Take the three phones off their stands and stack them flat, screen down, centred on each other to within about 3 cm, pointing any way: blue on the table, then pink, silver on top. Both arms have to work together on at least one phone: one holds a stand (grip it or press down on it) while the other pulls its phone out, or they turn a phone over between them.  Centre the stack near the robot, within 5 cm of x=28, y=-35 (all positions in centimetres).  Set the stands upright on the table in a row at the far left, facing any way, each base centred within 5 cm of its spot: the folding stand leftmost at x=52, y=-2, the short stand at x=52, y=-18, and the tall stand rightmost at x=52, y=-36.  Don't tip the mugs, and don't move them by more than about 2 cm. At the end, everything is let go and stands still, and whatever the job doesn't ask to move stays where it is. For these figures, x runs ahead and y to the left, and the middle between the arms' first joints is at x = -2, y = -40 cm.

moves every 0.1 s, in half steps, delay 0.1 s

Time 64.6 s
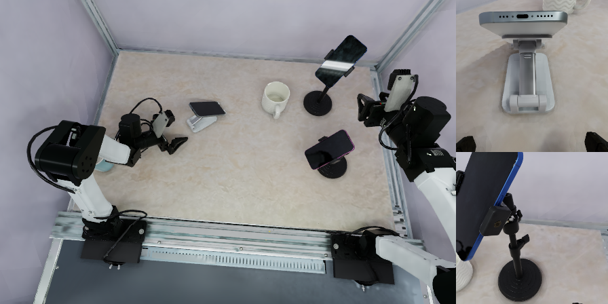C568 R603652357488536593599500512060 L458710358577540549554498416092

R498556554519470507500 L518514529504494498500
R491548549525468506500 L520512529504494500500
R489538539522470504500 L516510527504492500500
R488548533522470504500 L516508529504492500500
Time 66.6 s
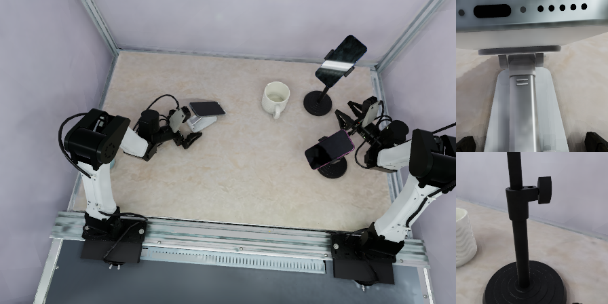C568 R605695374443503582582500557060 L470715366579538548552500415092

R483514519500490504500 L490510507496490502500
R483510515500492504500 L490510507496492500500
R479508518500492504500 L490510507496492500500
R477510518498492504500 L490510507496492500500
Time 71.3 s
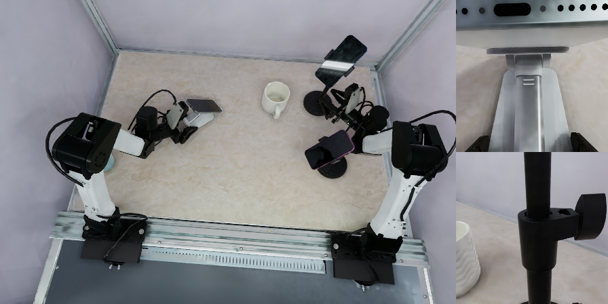C568 R591696388436500577577500564060 L466710367571544554562497422067

R492506533498508500500 L407394577525446492490
R494504530498508500500 L384414585524440492490
R500502522498508500482 L372422589524438494490
R505502514498508500482 L372416591530440494490
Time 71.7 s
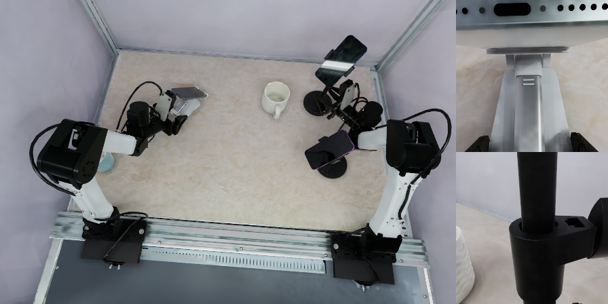C568 R588696392436500577577500564056 L453706375554546570580497440067

R509502507498508500489 L380416591532442494490
R511500507500508500500 L383416595536442495490
R510500505500508500500 L393436594536440495490
R510500505500506500500 L400452591538440497490
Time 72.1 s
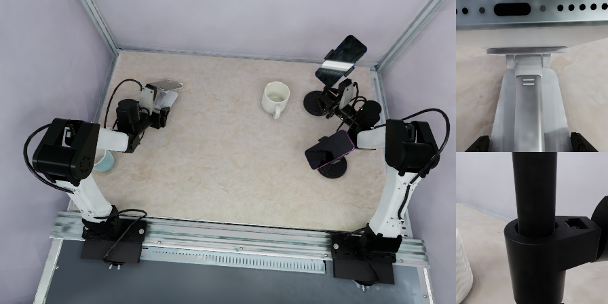C568 R588697392437501577577500563042 L434708382530549582594499467067

R508498505500506500500 L429470575540452497490
R508500505500506500500 L455474565542466497490
R508500505500506500500 L467480548536476497490
R508498505500506500500 L478490534528484498490
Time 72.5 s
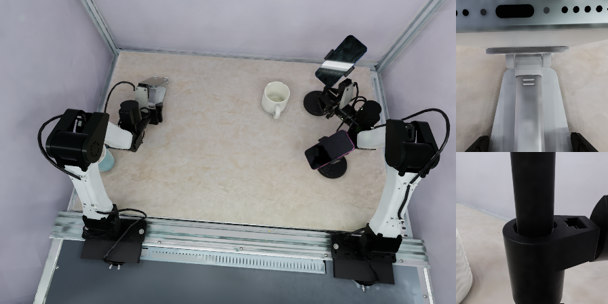C568 R588697392437501577577501563042 L425714389512544589599500486067

R508498505500506500500 L483494519520490501490
R508498505500506500500 L487502511512492501490
R508498505500506500500 L488504505506494502490
R508498505500506500500 L490510501500494502490
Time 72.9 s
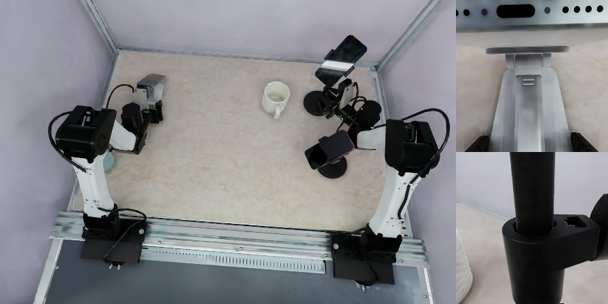C568 R588697392437501578578501563042 L424715392509537592599500490067

R508498505 L490514497
R506498504 L492516495494496502490
R504496502 L492516495494496502490
R504496502 L492516495494496502490
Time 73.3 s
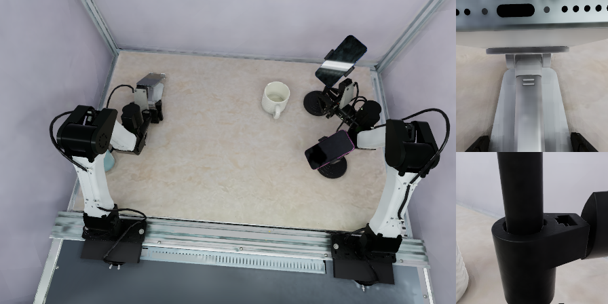C568 R589697393438501579579501562042 L424715392509536593600500490067

R502496500 L492516495494496502490
R502496500 L492516495494496502490
R502496500 L492516495494496502490
R502496500 L492516495494496502490
R502496500 L492516495494496502490
R502496500 L492516495494496502490
R502496500 L492516495494498502490
R502496500 L492514495494498502490
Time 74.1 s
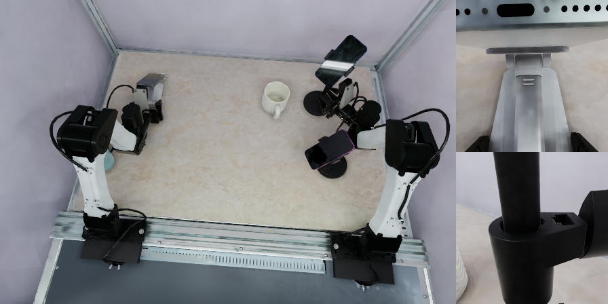C568 R589697393439501579579501561042 L424715392509536593600500491067

L492514495494498502490
L494516494494498502490
L494514494494498502490
L494514494494498502490
L494516494494498502490
L494516494494498502490
L494514494
R502498500502500500460 L494514494494498502526
R502498500502500500460 L494514494494498502526
R502498500502500500476 L494514494494498502524
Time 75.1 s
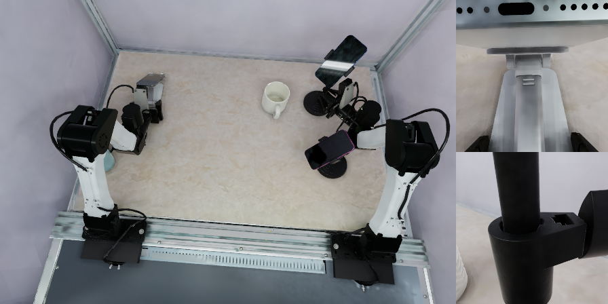C568 R589697393439501579579501561020 L424715392508536593600501492078

R498498498500498500485 L498514494
R498498498500498500485 L498514494
R498498498500498500485 L498514494
L498514494
R498480500506498502490 L497496490
R498464504512498501490 L497478486
R498442504518498501490 L496472476
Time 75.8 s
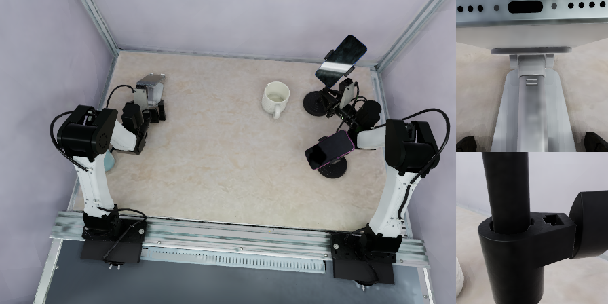C568 R589697394440501580580500560015 L423715392507536593600501492091

R498420506522498500490 L498468468
R498390506524498500490 L499456458
R498358506526498500490 L501442452
R498312504526498500490 L504424444504510502500
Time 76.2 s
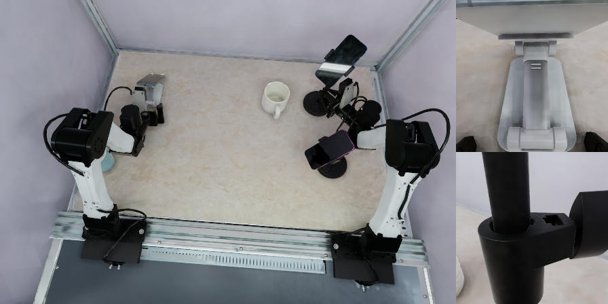C568 R589697394440502580580501560015 L422715386505542590600501494091

R496270504530498500490 L508406441504516504500
R479236516538496499490 L523386454508526505500
R462220529542494499490 L536378467510536505500
R429234547542492501490 L551384478508542503500
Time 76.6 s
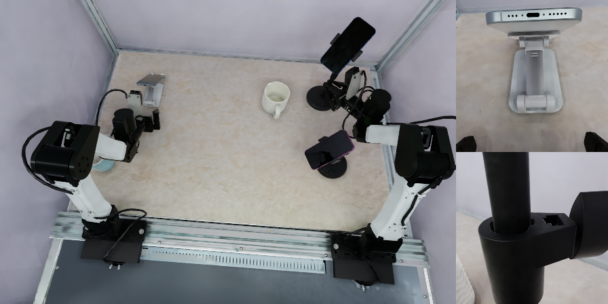C568 R589683395440506580580505560015 L422707377507546589600503491091

R401258551538490501490 L559396482506546504500
R379290547534492502490 L565398489506550504500
R371310545530494504490 L572386499510552501500
R369332542530500506490 L579372504514552501500
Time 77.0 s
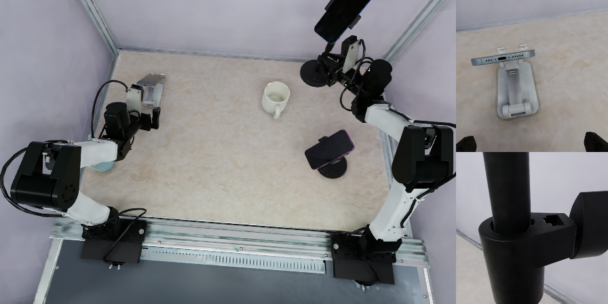C568 R575660404436501577577501564015 L427696375520548585597504475091

R371354543531506508490 L580366502516552499500
R370386537527512510490 L584366500516554499500
R370404529523514510490 L586368496516554499500
R369408514525518512490 L592370491516556499500
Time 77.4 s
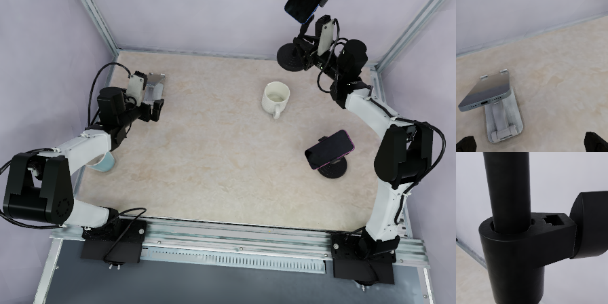C568 R552652410435500576576500565015 L434683377534548581591505459091

R370398499527520516490 L593368487516556499500
R374390483533522518490 L591364485516556499500
R378380475538522521490 L589364484516556497500
R389384464540526525490 L589370480516556497500
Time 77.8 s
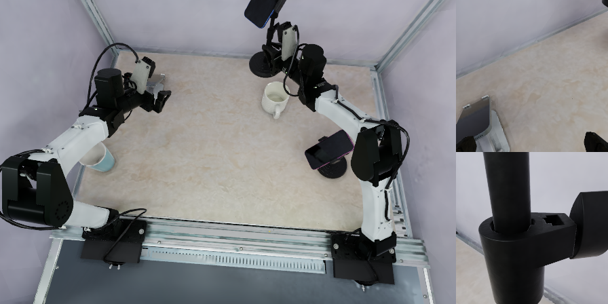C568 R528660410439508579579502561015 L445669379549548573581506442091

R399388461540530527490 L589382478514556497500
R419406458540536531490 L587400478512556497500
R435418459543540535490 L585412480510556497500
R470434468545544537490 L583426482510556497500
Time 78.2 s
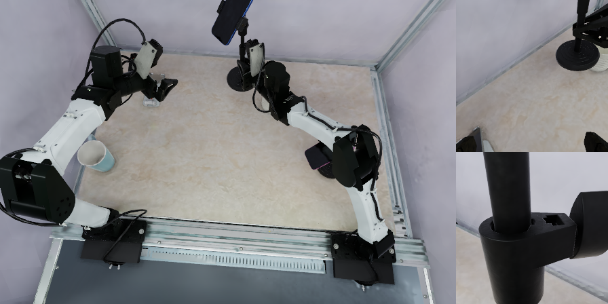C568 R509671402447512584585499553015 L454655380562546563568508428091

R498452478543546539490 L583432482510556497500
R524466492541540537490 L585450486508554497500
R534474504539536537490 L587466490508552497500
R533460510539526537490 L582478492508542495500
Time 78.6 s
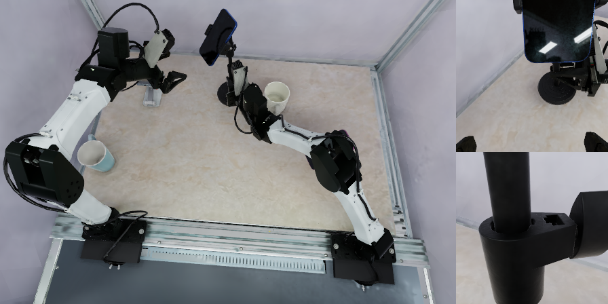C568 R503685396461511591592496540015 L464650382572549550554507416091

R525440510541518537490 L576484493510534493500
R517418509541510537490 L564478491511524491500
R511408507539506535490 L554464494515520489500
R508432505532504528490 L544454497517516489500
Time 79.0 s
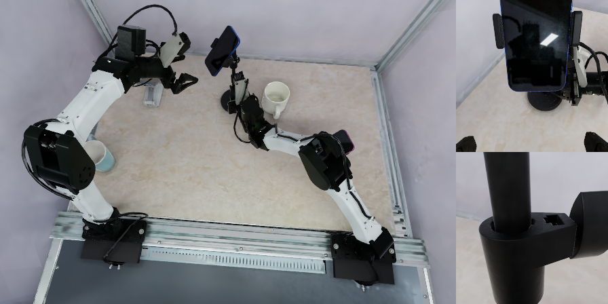C568 R506697397468508594594496533015 L473656383575553540545504411091

R508454503526504522490 L538446501519514489500
R508476501517504515490 L532444500521514488500
R510496501511504509490 L528442498521512488500
R510506499506504506490 L524442498519512489500
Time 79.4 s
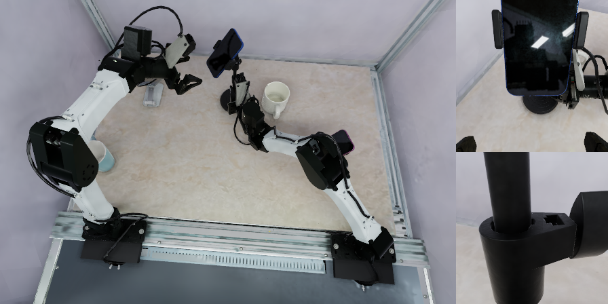C568 R506697397468504595595498532015 L475657384576553538543504410091

R512516499502504502490 L522444498519512489500
R510516499 L522442498519512489500
R510516499 L522444496519512489500
R510516499 L520444497519510489500
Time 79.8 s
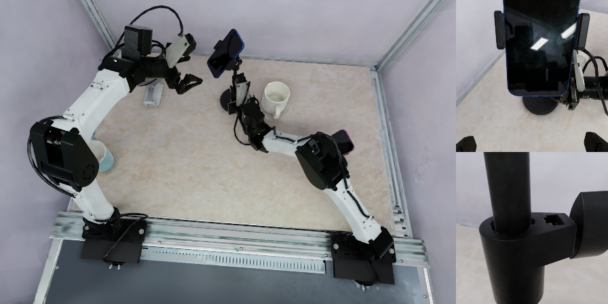C568 R506697398468503595595499532015 L476657384576553538543504410091

R510516499 L520444497519512489500
R512516499 L520446497519512489500
R510514499 L520444497519512489500
R508514499 L520444497519510489500
R506514500 L520444497519510489500
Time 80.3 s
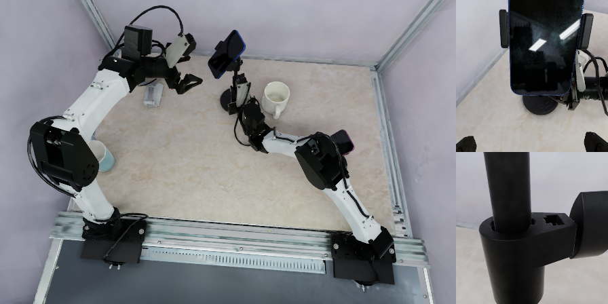C568 R506697397468502595595499532015 L476657384576553538543504410091

R506514500 L522446496519512489500
R506514500 L520444497519512489500
R506514500 L520444497519512489500
R506514500 L520444497519512489500
R506514500 L520444497519510489500
R506512500 L520444497519510489500
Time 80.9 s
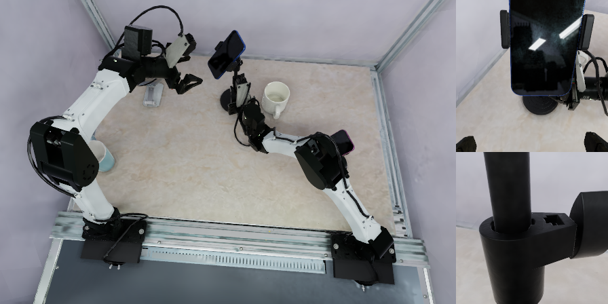C568 R506697397468501595595499532015 L476657384576553538543504410091

R504512500 L520448495517510489500
R502512500 L520450493515510489500
R502512500 L518452493515510489500
R502512500 L518452493515510489500
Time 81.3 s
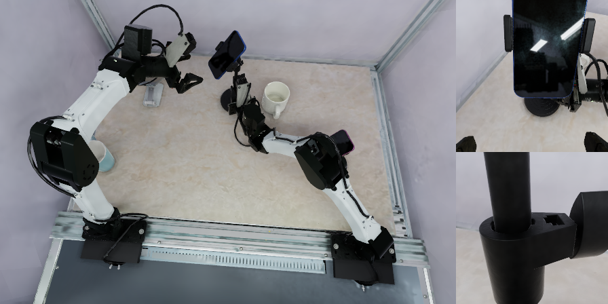C568 R507697397469501595595499531015 L476656384576551539543505410091

R502512500 L517452491515510489500
R500512500 L517454491513510489500
R500512500 L517456489513510491500
R500512498 L517456489511510491500
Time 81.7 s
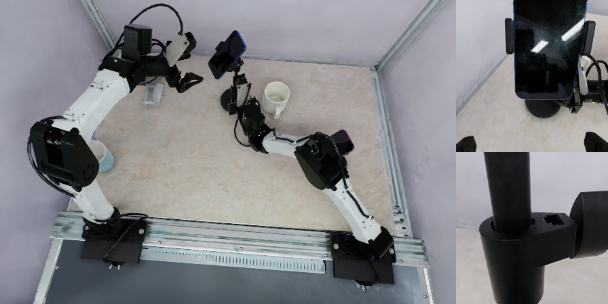C568 R507697397469501595595499531015 L476656385576551540543506410091

R500512498 L517456489511510491500
R502512500 L515456489511510491500
R502512500 L515456489513510491500
R502512500 L529456488515512489500
R500512500 L543456487519512487500
R500512500 L561458488523514486500
R500512500 L569464489525514484500
R500512500 L552472492519510487500
R500512500 L540488503513504491500
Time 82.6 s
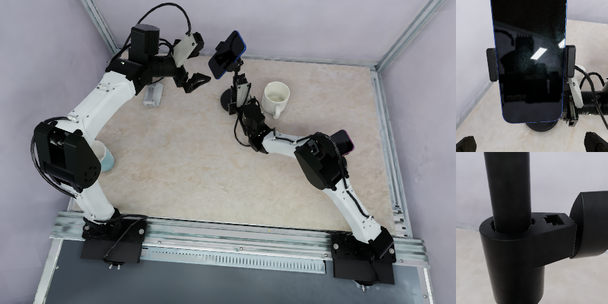C568 R507697397469501595595499531015 L484653383580545539538511408091

R500512500 L531496512510502493500
R500512500 L527500512508500495500
R500512500 L525498510506502496500
R500512500 L519488509508500495500
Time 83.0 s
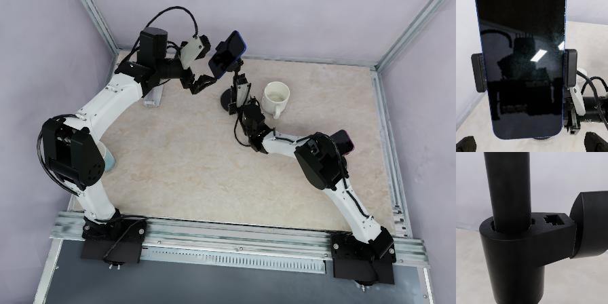C568 R507697397469501595595499531015 L488656384580545539538511408091

R500510500 L515482509510500495500
R500512500 L517478511510500495500
R500510500 L517474507510502493500
R500510500 L515476507510502493500
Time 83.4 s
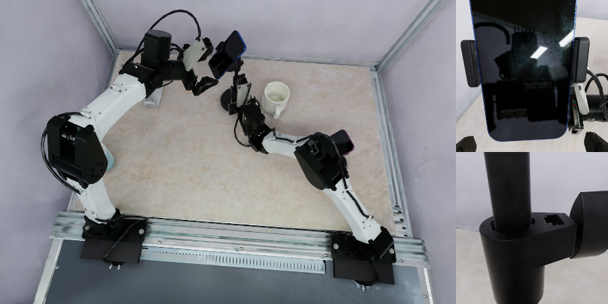C568 R507697397469501595595499531015 L488660386579547539540510409091

R500510500 L508476505510500493500
R500510498 L508474505510500495500
R500510500 L508472503510502495500
R500510500 L510472501510502493500
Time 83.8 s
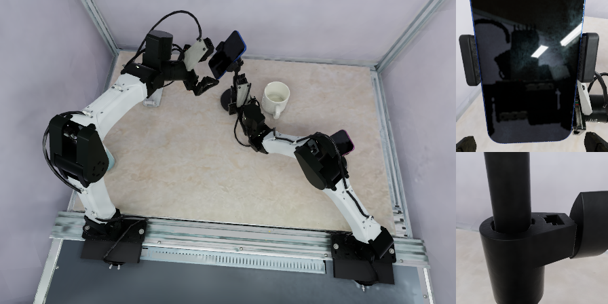C568 R507697397469501595595499531015 L488661386578548540541509409091

R500510498 L510472501510504493500
R500510498 L510470501510504493500
R500510498 L510470501510504493500
R500510500 L510470501510504493500
R500510500 L510470501510504493500
R500510498 L510470501510504493500
R500510500 L510470499510504493500
R500510498 L510472499508504493500
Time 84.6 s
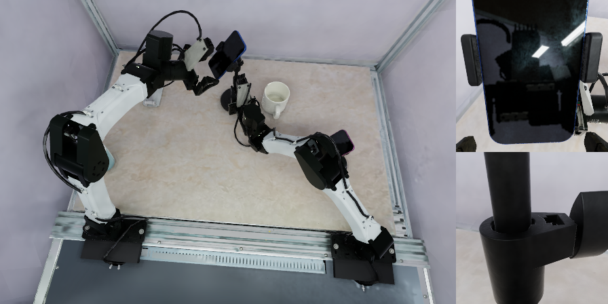C568 R507697397469501595595499531015 L488660387578547541541510409091

R500510500 L508478497506504496500
R500510500 L508480495504504496500
R500510500 L508484493
R500510500 L506484494
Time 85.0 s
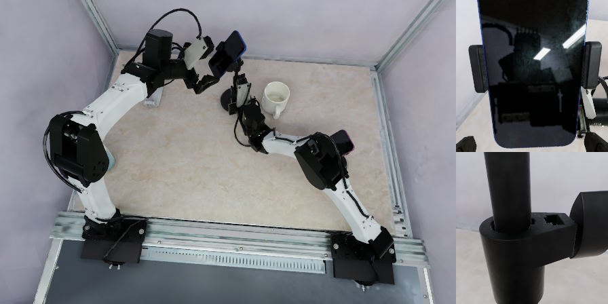C568 R507697397469501595595499531015 L489659387579546541541511410091

R500510498 L508486493
R500510500 L506486494
R500510498 L506486494
R500510500 L506486494
R500510500 L506486494
R500510500 L506486494
R500510500 L506486494
R500510500 L506486494
R500510500 L504488496
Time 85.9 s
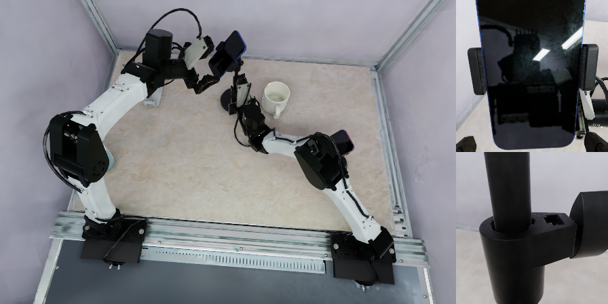C568 R507697397469501595595499531015 L489659387579545541540511409091

R500510500 L502490498
R500510500 L500492498
R500510500 L498494498
R500510498 L498494498
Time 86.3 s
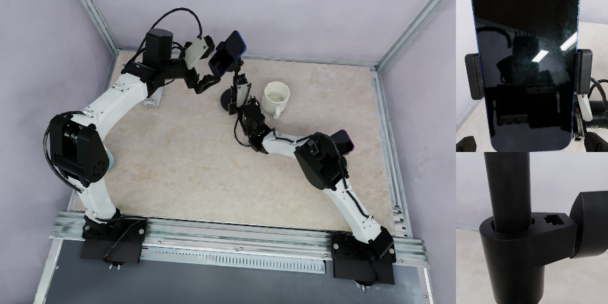C568 R507697397469501595595499531015 L490658387580544540539511409091

R500510498 L498494498
R500506500500500500490 L502496502
R500500500 L508498503
L515500507
L519508511502498500500
L521520515
L517532519498496504500
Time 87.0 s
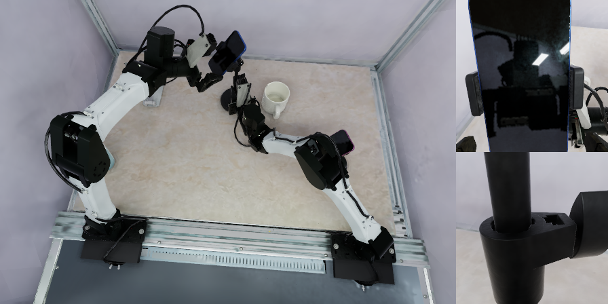C568 R507697397469501595595499531015 L493655387582542540538513408091

L514534521496494504500
L508530522496494504500
L501526518496492504500
L497522516498492504500
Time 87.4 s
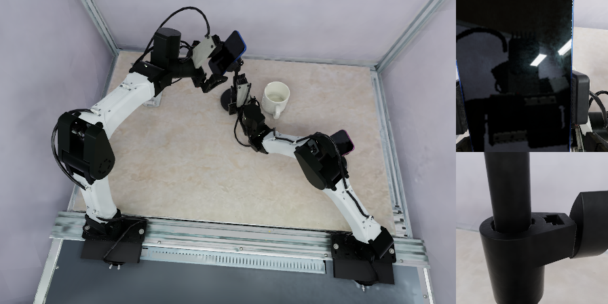C568 R507697397469500595595499531015 L496658388582542539537512408091

L495522514498492504500
L495520514498494504500
L495522512498494506460
L493522513498494506460
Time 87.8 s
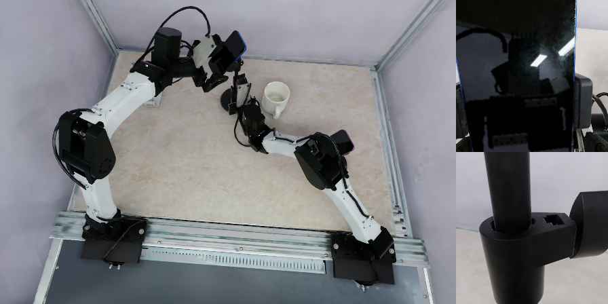C568 R507697397469500595595499531015 L496657388582542539538512408084

L493524511496494506460
L494524506496496504460
L494524506496496504460
L496524506496496504460
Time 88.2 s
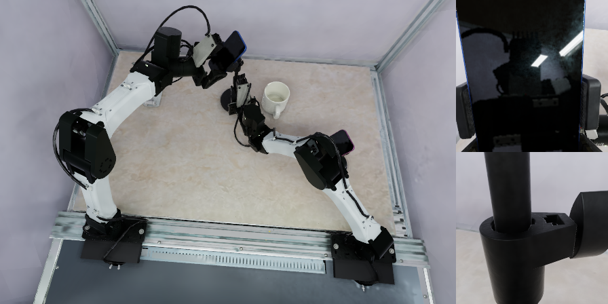C568 R507697397469500595595499531015 L496657389582542540539513409071

L494516506496496504490
L492508505496496504490
L492498505496496504490
L490490505496496504490
L490478503496496504490
L488470503
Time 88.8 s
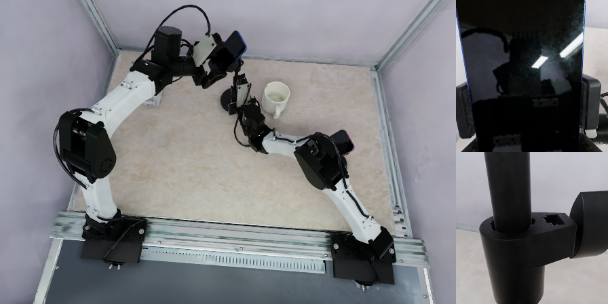C568 R507697397469500595595499531015 L496657389581543540538512408071

L488458503
L488450503
L490440505
L490430505508498495490
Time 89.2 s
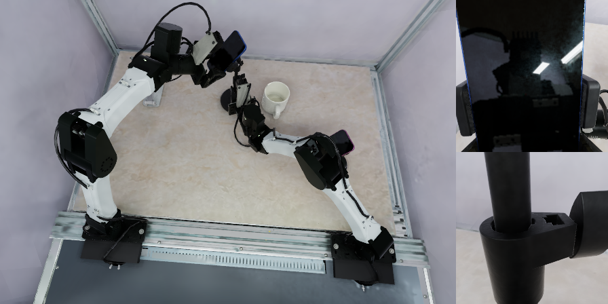C568 R507697397469500595595499531015 L495657388579548539539509408071

L492420505510500493490
L492412505511500491490
L496414504515502491490
L498408504517502489490
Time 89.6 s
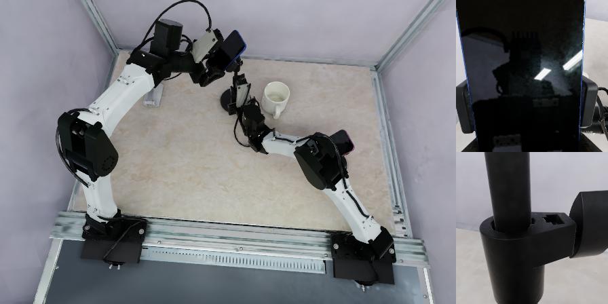C568 R506697397469500595595499531015 L494656388577552537540507409072

L498404506519502487490
L498402506521502486490
L497412510521500488490
L493428509515500491490
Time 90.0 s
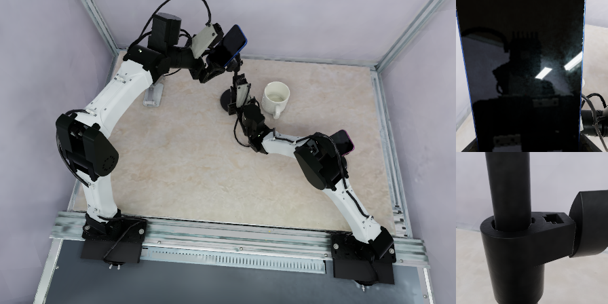C568 R506697397469500595595499531015 L495650387579549537539508408072

L490442505512500493490
L488444503510500495490
L488458501506500496490
L488470501
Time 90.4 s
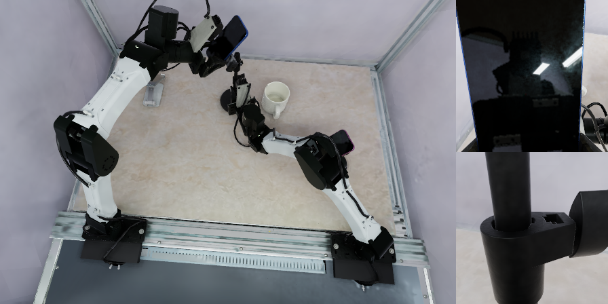C568 R506697397469500595595499531015 L495643388580546539539511408072

L488480503
L486484503
L488482505
L488480505
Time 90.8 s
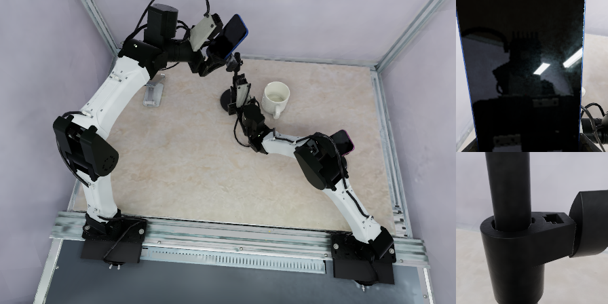C568 R506697397469500595595499531015 L495643388580546539538510408072

L488480505
L488480505506498498490
L488480505506498498490
L488480505506498498490
L488480505506498498490
L488480505506498498490
L488480505506498498490
L488480505506498498490
L490482505
L494482502
L498482498
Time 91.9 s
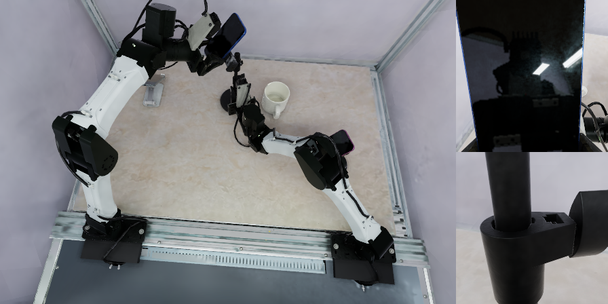C568 R506697397469500595595499531015 L494642389579546540540510409072

L500484496
L502484496
L500484496
L502484494
L500484496
L500484496
L502484494
L500484494
R500478500500500500540 L499456492505502490490
R500456500500500500540 L497428488509504481490
R500454500502500500538 L502416474510512465490
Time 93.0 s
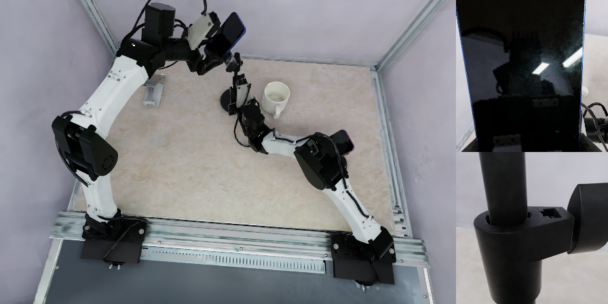C568 R508700397470504595595498530037 L494642389580545540540510409072

R488426499511496507507 L507408459511518453490
R479402485519492513500 L516426443508524447490
R476392474521490515500 L527446434506530447490
R481382455523490516500 L533466431505532452490
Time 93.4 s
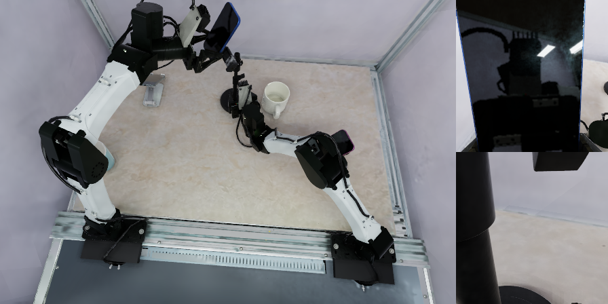C568 R511707397474513596596495526059 L494633384589528536536505407072

R482362443527490518500 L533474429505532454490
R492352418527490518500 L531478424505532458490
R492340396530490520500 L528474418507532459490
R485310377524472520500 L526470412509530461490
